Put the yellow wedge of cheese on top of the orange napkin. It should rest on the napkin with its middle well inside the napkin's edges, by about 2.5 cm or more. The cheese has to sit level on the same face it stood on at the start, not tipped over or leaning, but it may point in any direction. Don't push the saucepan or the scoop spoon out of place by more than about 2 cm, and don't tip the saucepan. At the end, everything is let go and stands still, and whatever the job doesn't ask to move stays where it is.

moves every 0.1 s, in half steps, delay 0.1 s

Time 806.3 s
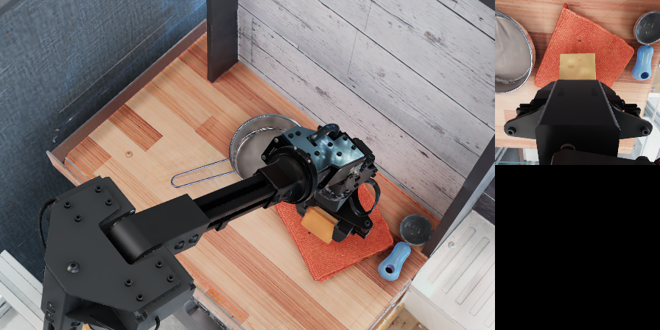C566 R521702326500600500422500563037

R500524498
R500522498499502502490
R497518497
R498514499
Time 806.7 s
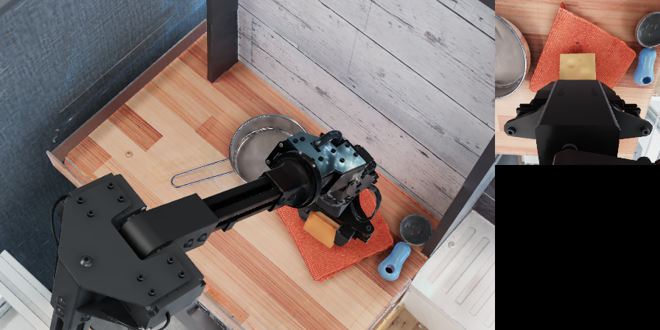C566 R522706325499600500422499563037

R498514500
R498516500
R499516502
R499510502
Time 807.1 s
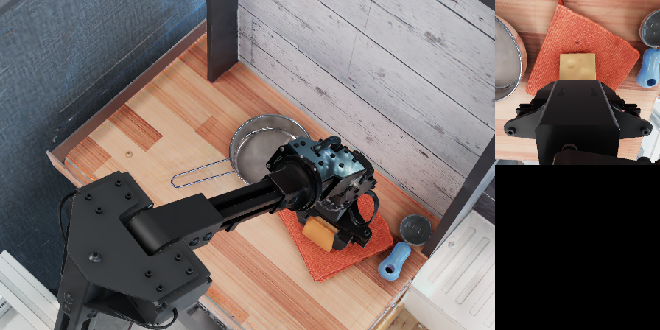C566 R522709325499600500422500563037

R499504502
hold
hold
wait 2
R501496504502500500514
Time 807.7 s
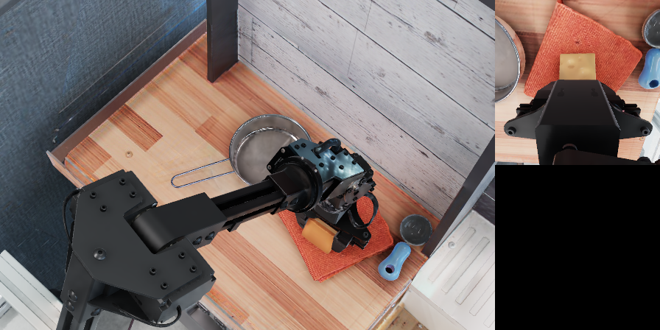C566 R521710325499600500422500563037

R501492504502500500514
R506482507501500498510
R508476508
R503454505502500500500
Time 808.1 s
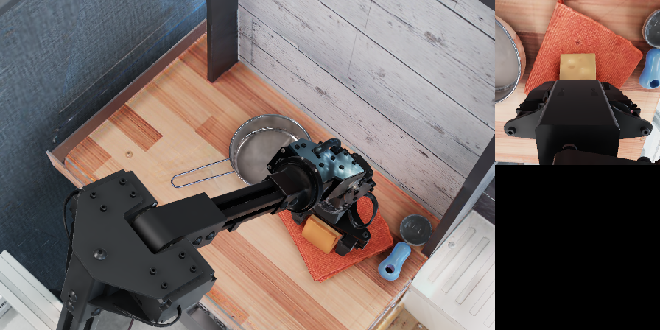C566 R522709325499600500422499563050

R501430504
R503420503
R501422504502498500500
R501450504
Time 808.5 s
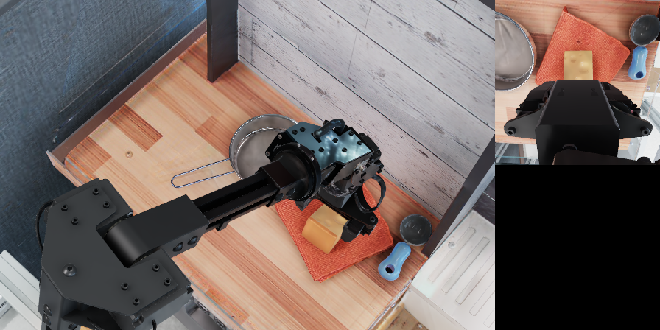C566 R522696326498600500422499562050

R502478501
R498492500
R498496499
R498494499
R498496500
